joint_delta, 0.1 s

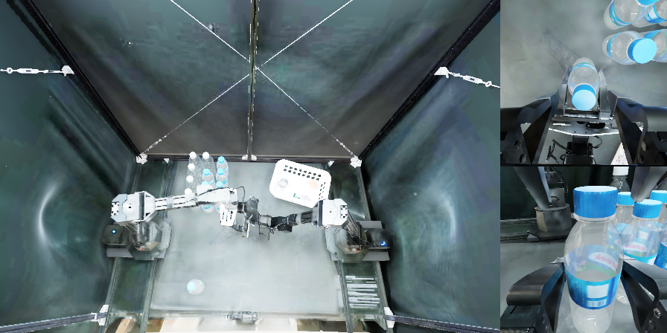R joints -9 29 29 -1 -58 0, 73 99 121, 13 99 -1, 99 -13 1, 49. L joints 11 8 -4 -1 86 13, 72 86 197, -1 0 -100, 100 -5 -1, 58. Camera -230 13 1252, 45 -1 -90, 1 -100 2

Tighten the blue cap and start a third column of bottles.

R500500500500500500479 L500500501500499495487
